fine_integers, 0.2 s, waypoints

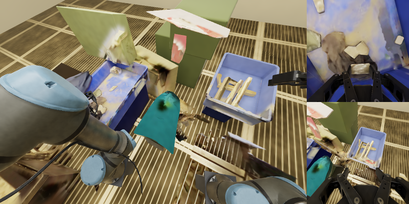R 376 -367 437, 49 -1 -87, -1 -100 0, 87. L 321 565 45, -1 0 -100, -64 -77 0, 59. Camera 78 2 767, 47 16 -87, 17 -98 -9
37620,-36684,43665,30352,-149,7947,8739,32067,56452,4516,29509,-10739,-118,5922

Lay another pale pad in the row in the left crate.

37620,-36683,43667,30352,-149,7948,8746,33049,56333,4632,29682,-10378,17,1939
